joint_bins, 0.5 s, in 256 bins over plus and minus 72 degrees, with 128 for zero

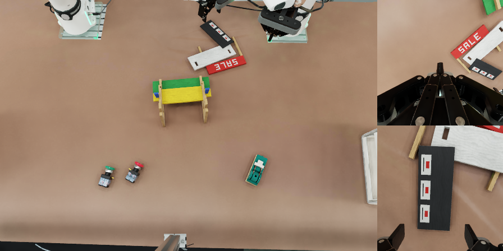R joints 100 36 -10 -100 2 134 50, 0 137 80, 6 -1 -100, 64 -77 4, 89. L joints -46 -37 12 -152 7 116 -16, 290 326 293, 0 0 -100, -42 -91 0, 0. Camera 891 38 1033, -34 -1 -94, -1 100 0

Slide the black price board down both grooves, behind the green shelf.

128 128 128 128 128 128 129 255 128 129 128 128 128 128 128 0
